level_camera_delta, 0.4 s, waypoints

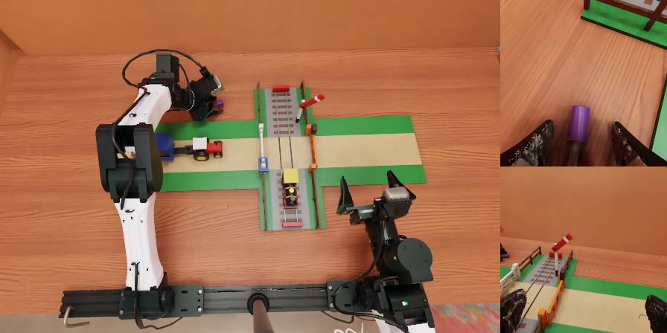R 256 612 190, -12 5 99, 99 -5 12, 96. L -107 781 484, 64 71 29, 44 -2 -90, 51. Camera 795, 0 94 34, 100 0 0

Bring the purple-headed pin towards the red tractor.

R500500500500500500500 L517501510500497499501
